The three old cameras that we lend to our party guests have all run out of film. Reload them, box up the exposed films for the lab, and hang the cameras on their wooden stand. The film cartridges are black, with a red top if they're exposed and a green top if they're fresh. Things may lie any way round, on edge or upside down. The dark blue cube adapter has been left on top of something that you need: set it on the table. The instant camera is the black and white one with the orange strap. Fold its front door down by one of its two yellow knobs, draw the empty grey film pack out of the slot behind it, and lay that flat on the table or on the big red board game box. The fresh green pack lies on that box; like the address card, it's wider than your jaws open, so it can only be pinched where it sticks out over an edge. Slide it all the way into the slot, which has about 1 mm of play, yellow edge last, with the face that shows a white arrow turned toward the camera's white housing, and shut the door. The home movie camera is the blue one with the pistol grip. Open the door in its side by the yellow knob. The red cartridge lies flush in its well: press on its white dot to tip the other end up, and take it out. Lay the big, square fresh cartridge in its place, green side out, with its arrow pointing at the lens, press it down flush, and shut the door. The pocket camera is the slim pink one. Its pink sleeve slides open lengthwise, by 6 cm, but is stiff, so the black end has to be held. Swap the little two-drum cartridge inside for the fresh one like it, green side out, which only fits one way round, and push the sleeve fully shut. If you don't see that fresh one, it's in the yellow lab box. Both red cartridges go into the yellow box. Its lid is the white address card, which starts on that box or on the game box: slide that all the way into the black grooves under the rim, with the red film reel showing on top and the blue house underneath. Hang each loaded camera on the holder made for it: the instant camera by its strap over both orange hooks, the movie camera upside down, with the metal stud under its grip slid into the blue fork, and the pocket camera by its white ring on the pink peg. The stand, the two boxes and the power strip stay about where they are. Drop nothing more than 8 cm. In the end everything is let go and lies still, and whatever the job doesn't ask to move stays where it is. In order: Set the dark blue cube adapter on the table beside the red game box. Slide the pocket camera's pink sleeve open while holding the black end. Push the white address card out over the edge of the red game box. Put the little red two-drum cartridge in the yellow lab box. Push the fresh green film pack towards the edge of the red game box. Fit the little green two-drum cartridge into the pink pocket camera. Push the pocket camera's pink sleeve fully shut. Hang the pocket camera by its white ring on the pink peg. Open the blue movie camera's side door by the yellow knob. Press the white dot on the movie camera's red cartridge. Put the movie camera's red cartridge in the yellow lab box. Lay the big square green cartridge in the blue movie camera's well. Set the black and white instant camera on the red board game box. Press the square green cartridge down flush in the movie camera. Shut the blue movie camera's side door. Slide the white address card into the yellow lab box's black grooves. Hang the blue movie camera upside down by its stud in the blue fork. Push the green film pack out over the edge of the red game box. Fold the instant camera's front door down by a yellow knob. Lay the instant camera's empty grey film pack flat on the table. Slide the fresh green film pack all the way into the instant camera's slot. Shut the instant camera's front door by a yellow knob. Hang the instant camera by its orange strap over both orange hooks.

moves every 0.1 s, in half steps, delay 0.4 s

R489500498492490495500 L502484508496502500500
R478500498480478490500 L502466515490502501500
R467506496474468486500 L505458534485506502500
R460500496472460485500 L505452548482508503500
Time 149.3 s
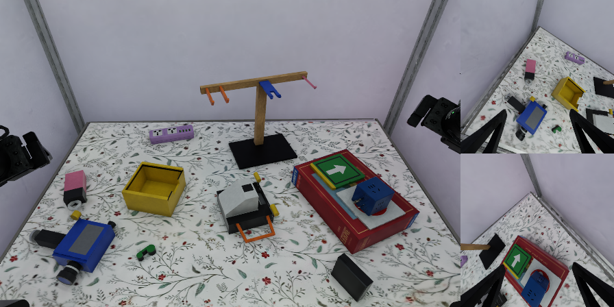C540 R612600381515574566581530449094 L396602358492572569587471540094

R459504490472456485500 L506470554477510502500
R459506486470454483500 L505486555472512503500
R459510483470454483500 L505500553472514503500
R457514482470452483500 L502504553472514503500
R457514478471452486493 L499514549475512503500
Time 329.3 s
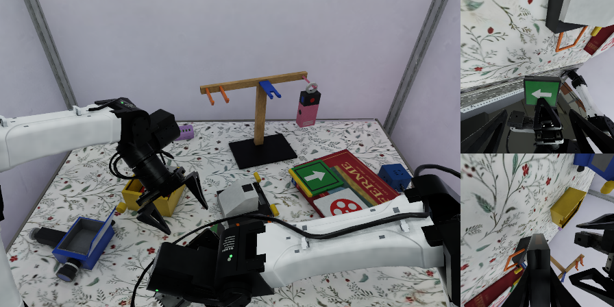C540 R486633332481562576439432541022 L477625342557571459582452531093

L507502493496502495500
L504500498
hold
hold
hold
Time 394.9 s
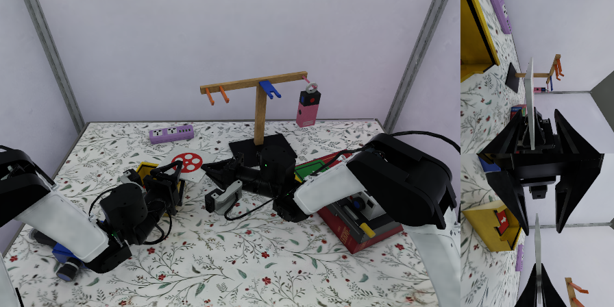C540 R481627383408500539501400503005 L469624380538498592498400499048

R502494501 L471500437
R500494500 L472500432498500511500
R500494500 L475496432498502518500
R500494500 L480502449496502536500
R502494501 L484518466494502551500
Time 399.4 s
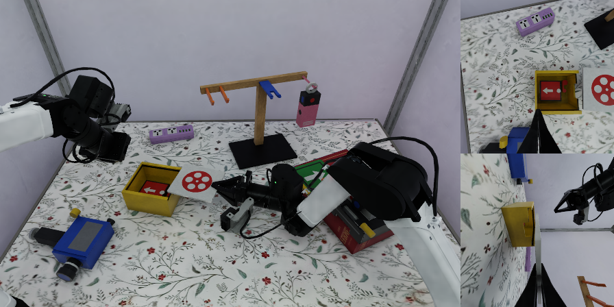C540 R487642382405500531500400500005 L431623390513585550597498477000

L498518499
L500504500
hold
hold
hold
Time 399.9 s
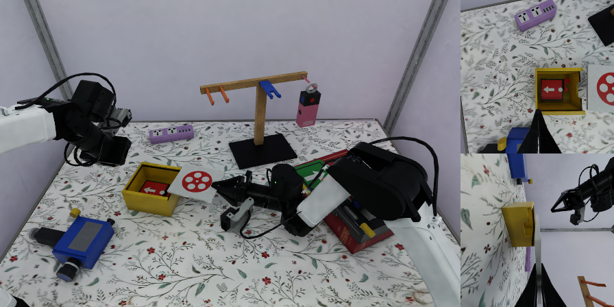C540 R487642382405500531500400500005 L430627389513587547597498477000

hold
R500504500
R499510502
R499514502
R500518504
R500524504
R500528504
R498530506
R498526506
R496516507
R496506507
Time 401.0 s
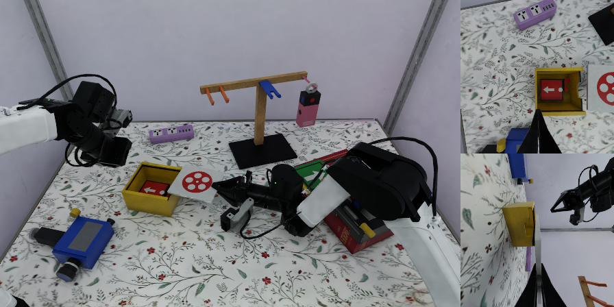C540 R487643382405500531500400501005 L431627389513587547597498477000

R496502507
R496502507
R496502507
R496504507
R496502507
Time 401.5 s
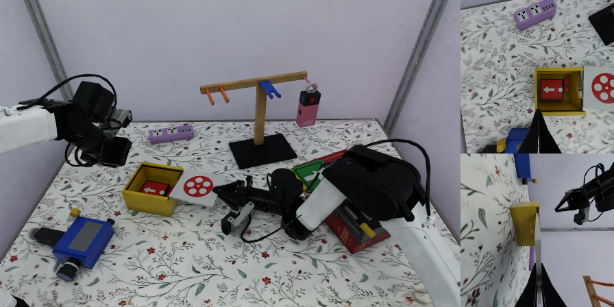C540 R487646381405501532499400502005 L431627389513587547597498477000

R496502507
R498502503
hold
hold
hold
R498500496
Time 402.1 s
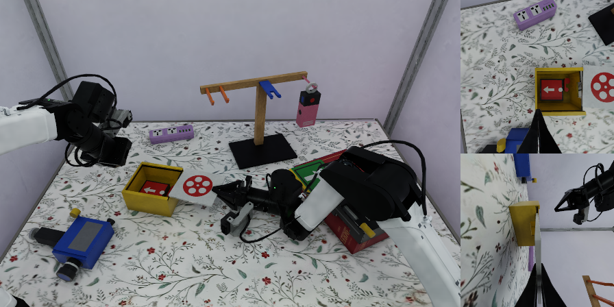C540 R487646382405500532501400500005 L431627389513587547597498477000

R498500492
R496500488
R496500483
R494500480
R494500475
R496500473
R495500471
R494500472
R496500473
R496500476
R498500480
R498500480
R498500480
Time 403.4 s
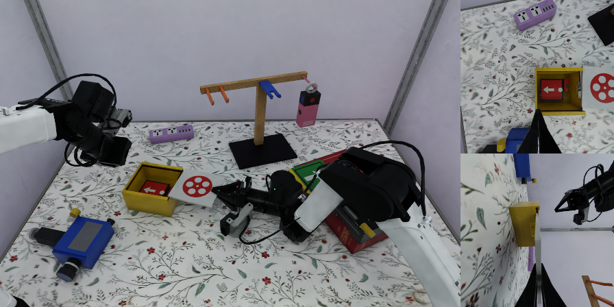C540 R486647381405499532501400500005 L431627389513587548597498477000

R497500482
R497500486
R496498491
R496500495
hold
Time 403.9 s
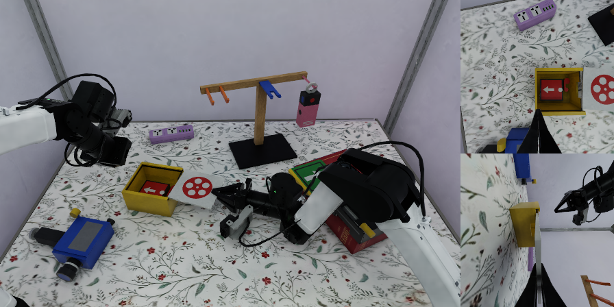C540 R487647380406498533501400499005 L431627389513587547597498477000

hold
hold
hold
hold
hold
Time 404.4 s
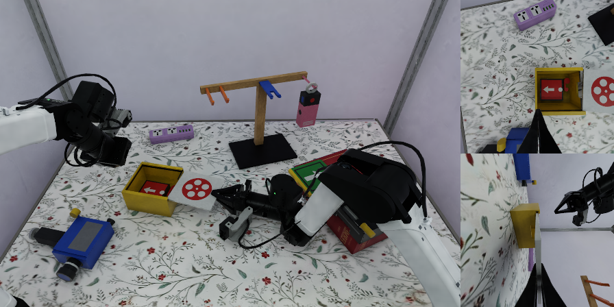C540 R486647379406499533501400500005 L431627389513587547597498477000

R498500496501496498496
R494500494
R494500494
R494500494
R494502494
R494500494
R494500494
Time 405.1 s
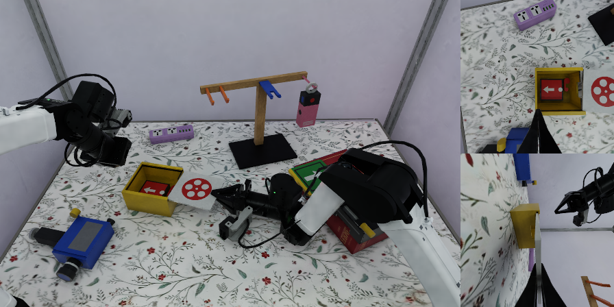C540 R486646379406500533500400501005 L431627389513587547597498477000

R496500495
R496502495
R497502498
hold
R496502500
R493500500
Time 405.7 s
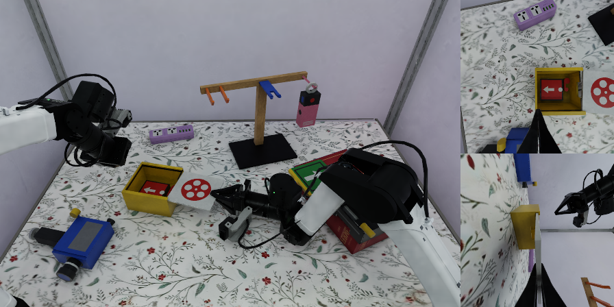C540 R486646379405500532500400500005 L431627389513587547597498477000

R493502500
R493502500
R494502498
R493502500497500501496
R492502502
R489502502
R488502504499498502496
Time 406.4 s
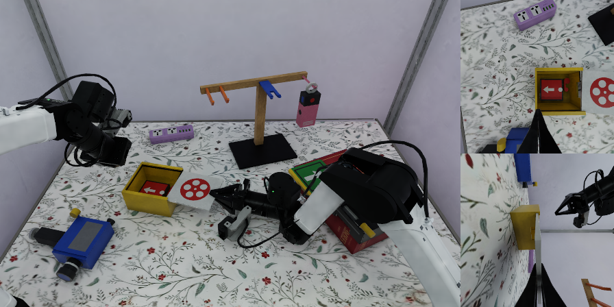C540 R485646379405500532499400500005 L431627389513587547597498477000

R490502505
R492504505
R496504502
R498506503
R499506502
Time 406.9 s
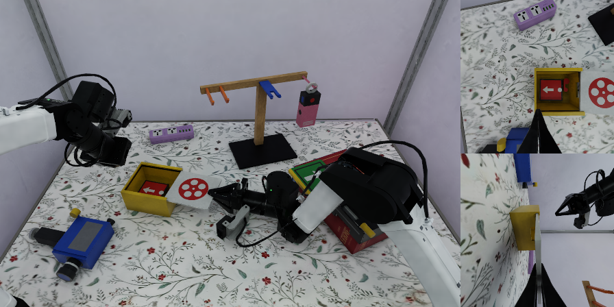C540 R484646379405501531499400500005 L431627389513587547597498477000

R499506502
R499504502
R499504502
hold
hold
hold
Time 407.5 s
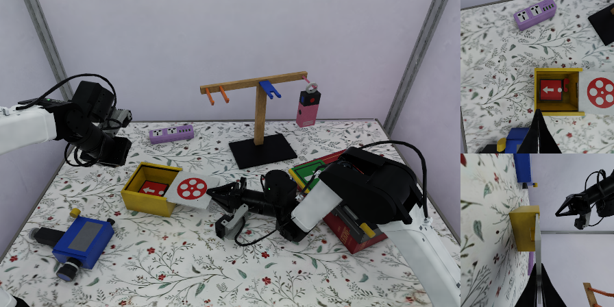C540 R483646379405501530499400500005 L430627389513587547597498477000

hold
hold
R501502503498498499496
R497502505
R496502507498496499496
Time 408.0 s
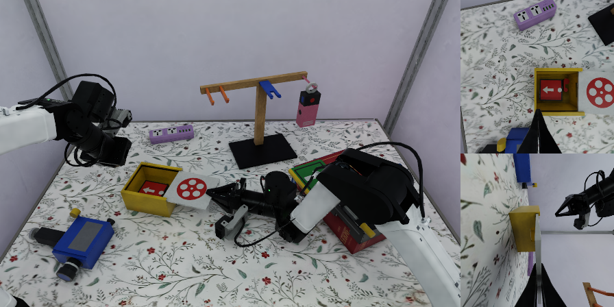C540 R483646379405500530500400500005 L430627389513587547597498477000

R495502508498494499496
R494502510498494499496
R495502511498492499496
R497502512498494499496
R499502513499494497496
R503502514
R506502513
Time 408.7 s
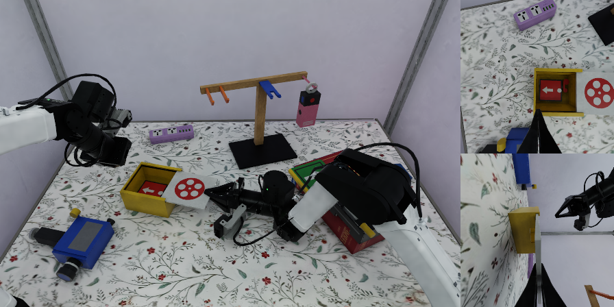C540 R481646380404499527501400500005 L430627389513587547597498477000

R507502511
R507502511
R506502509
R506502506
R506502506
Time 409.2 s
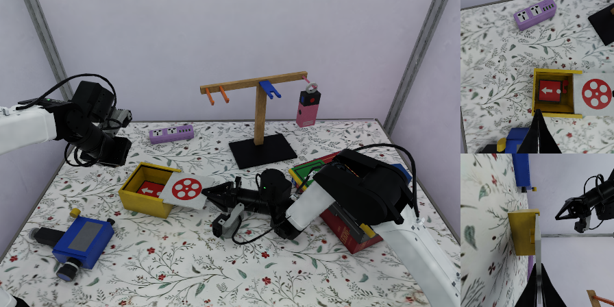C540 R480646380403499525501400500005 L430627389513587547597498477000

R504502505
R504502505
R504502505
R505502503
R502502504
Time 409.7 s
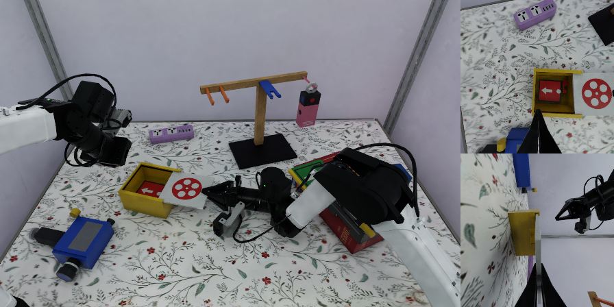C540 R480646380403500523501400500005 L430627389513587547597498477000

R502502504
R502502504
R502502504
R502502504
R502502504
R502502504
R502502504
R503502502
R500502500
R497502498498504499496
R494502494
R493502493498506499496
R491502492498508499496
R489502491498510499496
R488502493498512499496
R488502490497512501496
R491502492497510501496
R495502492497508501496
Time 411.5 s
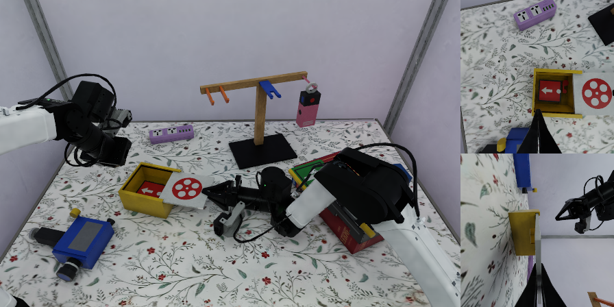C540 R480646380403500524500400500005 L430627389513587547597498477000

R495502492497506501496
R497502493
R497502493
R497502493
R499502494
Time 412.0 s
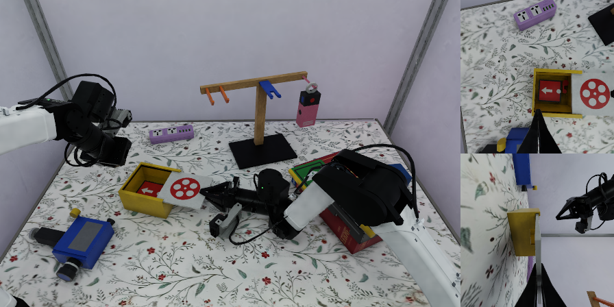C540 R479646380404500527500400499005 L430627389513587547597498477000

hold
hold
hold
hold
L490518512
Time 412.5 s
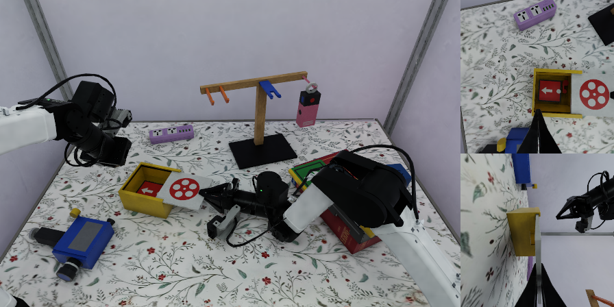C540 R478646379404499530500400499005 L430627389513587547597498477000

L478534524500504500500
L465554537500506500500
L462570549500510500500
L473578549500514500500
L484576547503516499500
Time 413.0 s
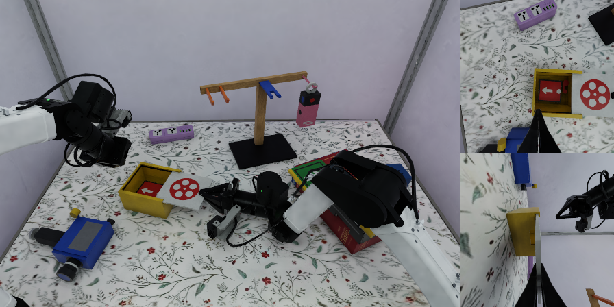C540 R478646379404499530501400500005 L430627389513587547597498477000

L502566534507514497500
L512560526507512497500
L522550518507508497500
L525542516507506497500
L530530512507506497500
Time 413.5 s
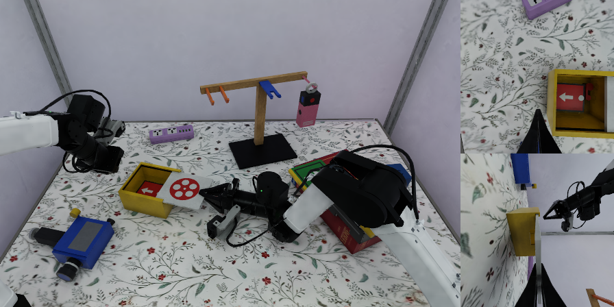C540 R478646379404499530501400500005 L421641395513589544597498475000

L531518508505504496500
L536512506504504498500
L536510504
R494502501 L529512502
R489502502 L519512503
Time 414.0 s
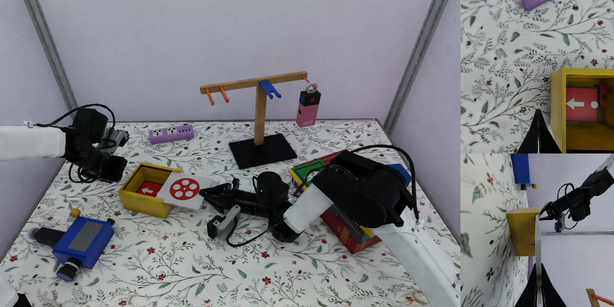C540 R478646379404499530501400500005 L421647396514588546597498474000

R485502505 L514512504
R480502506 L512512503
R473502509 L512512503
R469502511 L512512503
R467502510 L511512502
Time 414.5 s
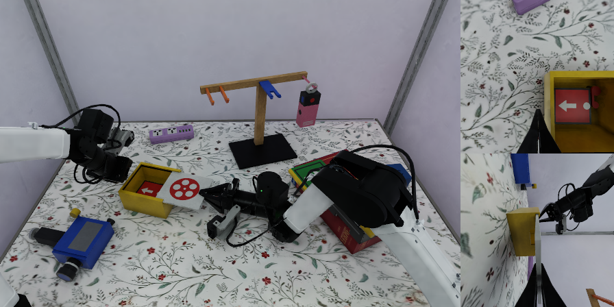C540 R478646379404499530501400500005 L425647396516587546596498472000

R466504509 L506510502
R466504509 L506508499
R463504510 L507506497
R463504510 L506504494
R463504510 L506504494
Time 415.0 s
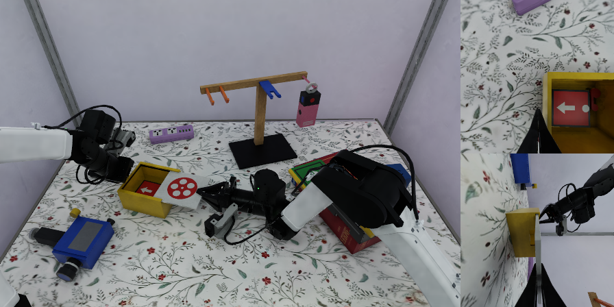C540 R476646380404501529499400500005 L425648397515587547596498473000

R470504507 L507504493
R475504506 L507504493
R481504504 L507504493
R481504504 L507504493
R481504504 L506504494
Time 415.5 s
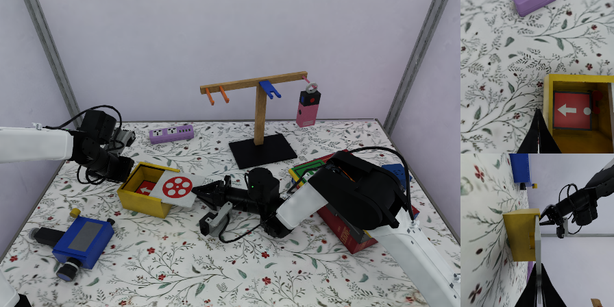C540 R473646381404501528499400500005 L425648398514587548596499474000

R481504504 L506504494
R483504504 L506504494
R490504501 L506504494
R497504501 L506504494
L504504493
L504504493
